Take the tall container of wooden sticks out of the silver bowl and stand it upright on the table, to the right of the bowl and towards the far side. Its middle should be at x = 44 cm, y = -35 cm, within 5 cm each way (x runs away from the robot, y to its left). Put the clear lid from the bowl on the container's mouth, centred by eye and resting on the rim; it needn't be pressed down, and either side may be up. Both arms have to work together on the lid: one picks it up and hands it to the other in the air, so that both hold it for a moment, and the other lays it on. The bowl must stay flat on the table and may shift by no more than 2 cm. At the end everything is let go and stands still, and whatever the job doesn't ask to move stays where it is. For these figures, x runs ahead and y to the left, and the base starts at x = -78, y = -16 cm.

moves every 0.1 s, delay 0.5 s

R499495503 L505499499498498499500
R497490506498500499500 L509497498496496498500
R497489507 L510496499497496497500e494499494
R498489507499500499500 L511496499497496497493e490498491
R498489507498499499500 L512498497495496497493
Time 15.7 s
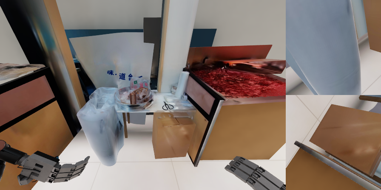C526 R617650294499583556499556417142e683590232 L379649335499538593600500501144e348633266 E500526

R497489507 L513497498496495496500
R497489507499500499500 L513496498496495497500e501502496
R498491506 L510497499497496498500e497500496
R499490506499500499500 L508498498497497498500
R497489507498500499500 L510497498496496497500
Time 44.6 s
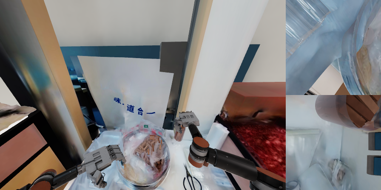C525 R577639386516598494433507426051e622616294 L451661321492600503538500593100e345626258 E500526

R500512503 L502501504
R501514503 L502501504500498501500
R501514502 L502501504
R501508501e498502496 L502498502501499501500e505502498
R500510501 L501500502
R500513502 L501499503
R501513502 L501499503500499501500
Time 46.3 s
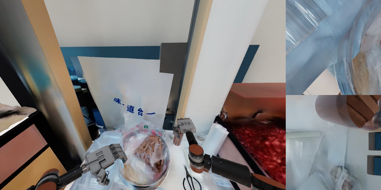C526 R576660389516599494433507426051e619622289 L451665325489599505533499594100e351634254 E500526

R500513502 L503500505e516509494
R500509501 L503500504500499501500
R500509501 L504500505500497501500
R500512502 L505499508502496502500
R501513502 L505500509502497502500
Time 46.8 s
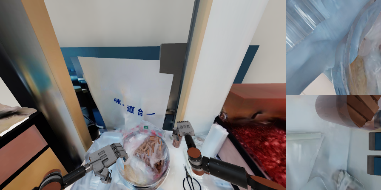C526 R573668388516599494432507427052e612622286 L449666328485599507530498595100e353637252 E500526

R501513501 L505500509501497502500e517505498
R500508500 L503500505
R500505500 L504499507502497501500
R500505500 L506500511502496502500
R500506500 L507501511502496502500
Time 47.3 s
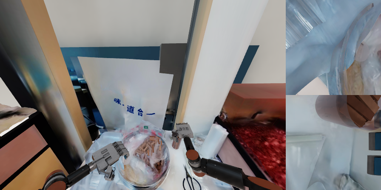C526 R573674389516599494432507427052e610623286 L451666331482598509526496597100e363641249 E500526

R500504500 L504500507501497502500
R500502500 L504500506501497502500e520503495
R500502500 L506500511502496502500
R500503500 L507501511501496502500
R500502500 L504500507501498502500
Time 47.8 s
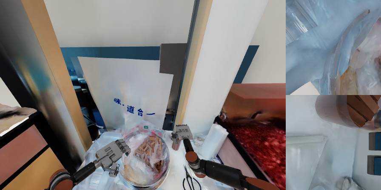C526 R573678389516599494432507427052e608623285 L454666336477597511520494598099e373643248 E500526

L504502506501498501500
L505505510502497501500e515500499
L505506510501498501500
L503504505
R500500499500500500519 L503503506501498501500
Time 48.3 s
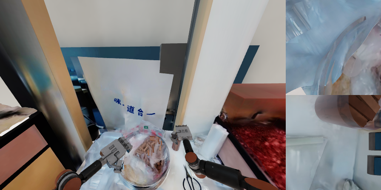C526 R573680390516599494432507427051e607623285 L456667341472595511514492599099e383644246 E500526

R500500498500500500519 L505506509501497502500
R500500498500500500507 L506507510501498502500
L503503506
R500500499500500500515 L501505503500500500496
R500500499500500500515 L501510504
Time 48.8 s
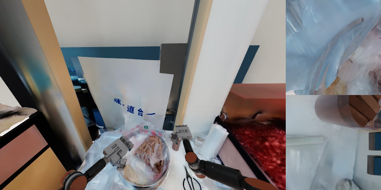C526 R573680389516599494432507427059e607623285 L458670345470594512510490599099e388643247 E500526

R500499499500500500506 L502512505e499500505
L501509504
R500495499 L502509503
R500490499 L501511504
R500489500 L501512505
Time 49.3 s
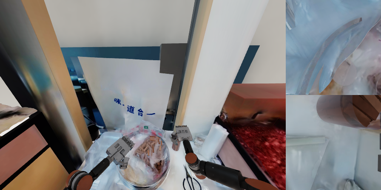C526 R573680389516599494432507427077e608624285 L460674349468594513508490599096e391643249 E500526

R500491500 L501509504
R500490499500500500505 L500504501
R499487499 L500503500
R499486499 L500504500
R500486498 L500504500
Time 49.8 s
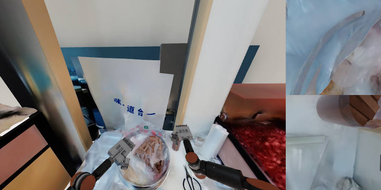C526 R573677388516598494432507427077e609623285 L460680351468594512508490599096e389642252 E500526

R500486498 L500503501
R500488498 L500502501
R499488496500500501510 L500502500
R499487495500500500510 L500503500
R500487495500500500505 L500503500
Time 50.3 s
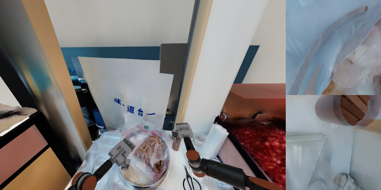C526 R573670388517598494432507427081e611623286 L461683352468594513508490599096e387642255 E500526

R499488494 L500502500
R499489495 L500502500
R500490495 L500502500
R500490496
R499491496 L500501500
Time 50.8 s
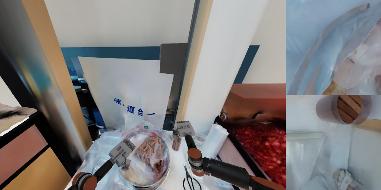C526 R572664386516598494432507427089e614622286 L461685352468594513508490599096e386642256 E500526

R499492496 L500502500
R500493497
R500496499
R500496498500500500506
R500495497500500500506
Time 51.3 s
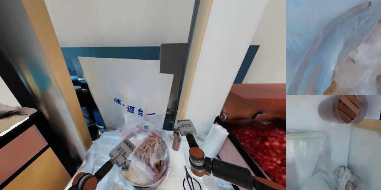C526 R572658383516598494432507427090e616622285 L461686352468594513508490599096e386642256 E500526

R500495498
R500495498
R500495498
R500496498
R500496498
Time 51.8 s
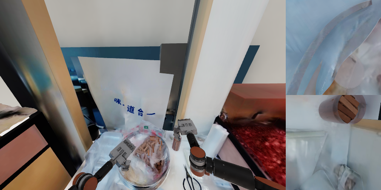C526 R572656382516599494432507427094e616622285 L461686352468594513508490599096e385641257 E500526

R500497498
R500497498
R500497498
R500497499
R500497499
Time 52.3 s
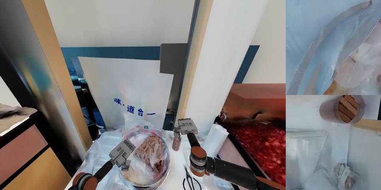C526 R572654381516599494432507427094e616622285 L461686352468594513508490599096e385641257 E500526

R500497499
R500497499
R500497498
R500497498
R500497499
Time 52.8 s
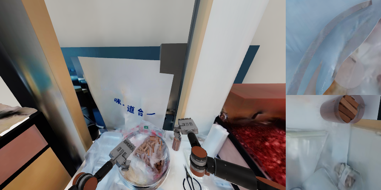C526 R572653380516599494432507427094e617622285 L461686352468594513508490599096e385641257 E500526

R500497499
R500497499
R500498499
hold
hold
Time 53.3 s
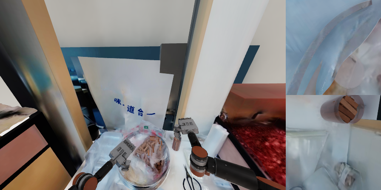C526 R571652380516599494432507427094e617622285 L461686352468594513508490599096e385641257 E500526

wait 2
L498503505
L496507509
L496505507
L496505506
L495507508
L494507510
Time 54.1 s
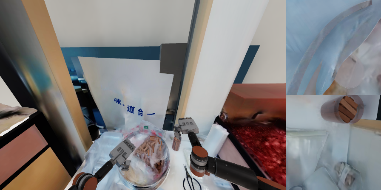C526 R571651380516599494432507427094e617622285 L460687353468594512508490599096e385641258 E500526

L495506509
L496508507
L497511505
L497511505
L498511503
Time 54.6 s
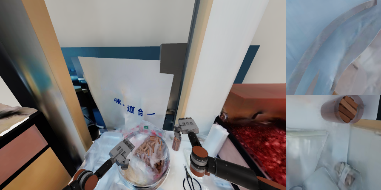C526 R571651379516599494432507427094e617622285 L458691357468594512508490599096e381639265 E500526

L500512501
L500509501
L500505501500500501493
L501505501500499500493
L501504501
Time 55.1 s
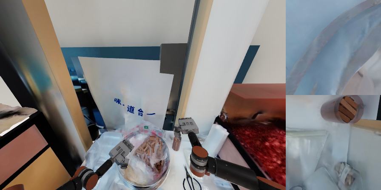C526 R571651379516599494432507427094e617622285 L456697360468594512508490599096e380636271 E500526

L500504500
L501502501501501501484
L501501502500501501484
L500500501500500500484
L500499500500500500483
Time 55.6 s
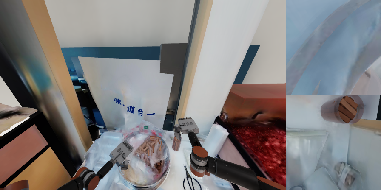C526 R571651379516599494432507427094e617622285 L456701360468594512507490599088e381635273 E500526

hold
hold
hold
hold
hold
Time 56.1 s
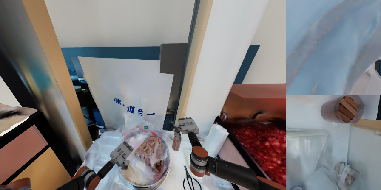C526 R571651379516599494432507427094e617622285 L457702360467594513508489599053e381634274 E500526

hold
L500495500
L500490500
L501487500
L502486499
L502487499
L502487500
L502486500
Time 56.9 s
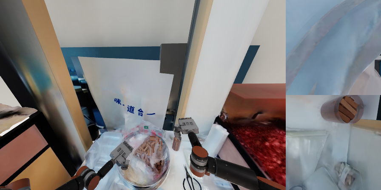C526 R571651379516599494432507427094e617622285 L457700361467594513508490599054e381635273 E500526

L501492499
L502492499
L502487500
L503486500
L503487500
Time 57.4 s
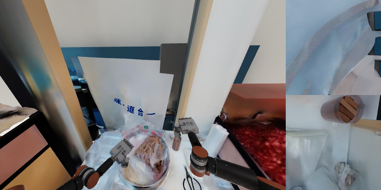C526 R571651379516599494432507427094e617622285 L458692360467594513508490599054e381637270 E500526

L503487499
L503486499
L502489500
L502489500
L502487499
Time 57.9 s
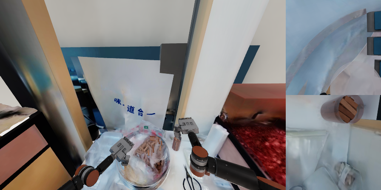C526 R571651379516599494432507427094e617622285 L459686360467594513508490599054e383638266 E500526

L502486499
L503486500
L503486500
L503486500e516501490
L502490500e513500492
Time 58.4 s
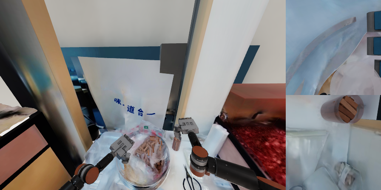C526 R571651379516599494432507427094e617622285 L460679360467594513508490599054e388640263 E500526

L503491499
L502487500
L503486499
L502491499
L500497500
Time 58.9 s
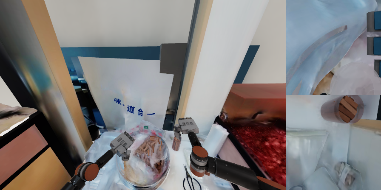C526 R571651379516599494432507427094e617622285 L461673360467594513508490599054e394640259 E500526

hold
hold
hold
R495500497499501504500 L501496500501500499500
R490501494498501508500 L502492500501501498500
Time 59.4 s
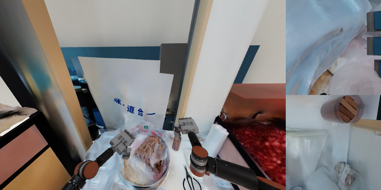C526 R571651379516599494432507427094e617622285 L462668360467594513508490599054e398640257 E500526

R493501496499500505500 L501495499
R493500497498500504500 L500496500
R489500495497500507500 L501495500501501499500
R488500494498501509500 L501495500
R488501494498501509500 L500496499
R493501496499500504500 L500497500
R494500496499500504500 L501497500500501499500e494500503
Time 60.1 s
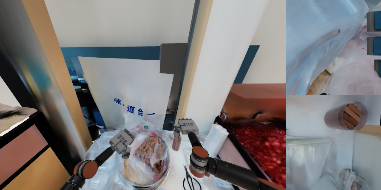C526 R568652378507599491431498427095e616623284 L462666359469594514509489599054e397640257 E500526

R489500494497500508500 L501495500e492500504
R488501494497501508500 L500494500501501499500
R488501494498501508500 L500494500
R493501496499500505500 L500497500
R493500497498500505500 L501495499501501499500
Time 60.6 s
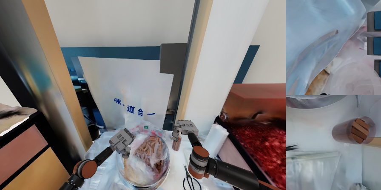C526 R563652375493599488431487428095e615624283 L463664359471595515510488599054e396640258 E500526

R489499495497501508500 L501492499502502498500
R488499494498501508500 L501491500
R488500494498500508500 L501491499501501499500e500500500
R493500496499500505500 L501494499
R493499496498500505500 L501495500500501499500
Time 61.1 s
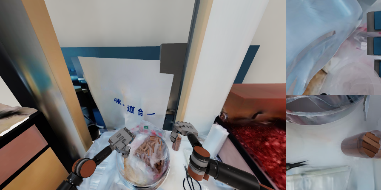C526 R557653372480597484433475430095e613626282 L463661359473595516511486598054e393640259 E500526

R489498495497500508500 L502492500501502498500
R488497495498501508500 L501491499
R488498494498501508500 L501491499501501499500
R493499496499500505500 L501495500
R494499497498500505500 L501495500501501499500
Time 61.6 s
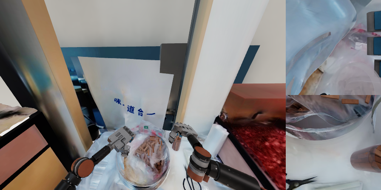C526 R552652370467592481437463432095e612627280 L464657359476595518513484598054e391640260 E500526

R489498495497501507500 L501492499501502498500
R488497494498501508500 L501491499
R488497495498500509500 L501491500501501498500e501500500
R493499497498500505500 L501494500
R493499497498500504500 L501495499500501499500
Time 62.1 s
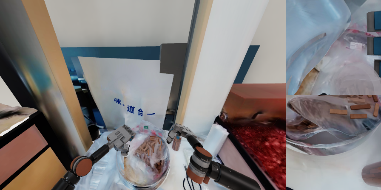C526 R546652367454586478442452434095e611629279 L464653359479595521515482597054e390640261 E500526

R489497495498501508500 L501491499501502499500
R488497494498501509500 L501490500501502498500
R489497494498500508500 L501491500
R489496495497500508500 L501491499501501498500
R488496495497501509500e501499500 L502490499502502498500
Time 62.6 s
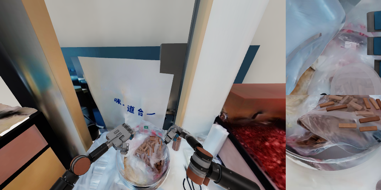C526 R541651365443579475448443436095e609630277 L465649358482596522517481597054e388640262 E500526

R488495495497501510500e502500499 L502491499502502499500
R491496496498500507500 L501491500501501498500
R491496496498501507500 L501491499501501498500
R489495495497501509500 L502491499501502498500
R488495494497500510500 L502491499
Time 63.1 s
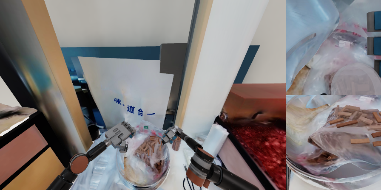C526 R534649362430566473459431440095e608632275 L466644358486596525519478596054e386640264 E500526

R490496495498500508500 L501492500501501499500
R491496496498501507500e503500500 L502491500502501498500
R489495495497501509500e503499500 L503491499501502498500
R489495495497500509500 L504491498501502498500
R492496496498500507500 L502493499
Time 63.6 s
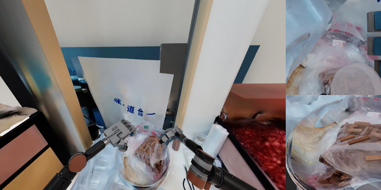C526 R528646359419552471471422444095e607633273 L467640357490596527521476595054e383639266 E500526

R492495496498501508505 L502492499501502498500
R490493496497501511505 L504489499501502497500
R489493496496500511500 L504489499501502498500e501499502
R494497497498500506500e504499501 L502493500
R495496497498501506500e505499500 L503495499501501499500
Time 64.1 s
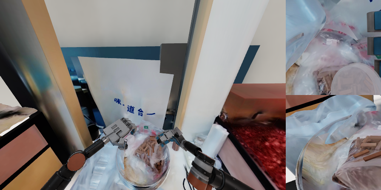C526 R523644357412537470483416448095e607634271 L468635357494595529523473594054e382638268 E500526

R492494496497501510500 L506492498502502498500
R490493496497501511500 L507491498501502498500
R490493496497501511500 L508492498501502498500
R490492495497500512500 L509492498502502497500
R491494495496500511500e502501497 L509494497
